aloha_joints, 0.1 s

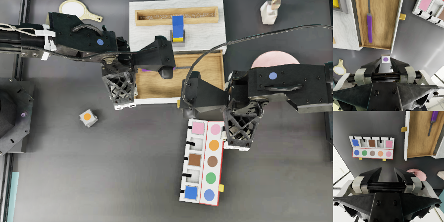R joints 1 1 23 4 64 5, -19 -123 131, -5 4 -100, 99 -9 -6, 41. L joints 11 8 24 1 59 -1, 72 125 83, 0 1 -100, -98 -21 0, 31. Camera -164 -9 804, 23 4 -97, 3 -100 -4
[0.199, 0.136, 0.414, 0.011, 1.036, -0.013, 0.48, 0.018, 0.013, 0.397, 0.068, 1.120, 0.080, 0.63]

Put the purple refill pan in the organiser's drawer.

[0.231, 0.245, 0.273, 0.008, 1.049, 0.107, 0.31, 0.008, 0.006, 0.415, 0.061, 1.119, 0.081, 0.63]
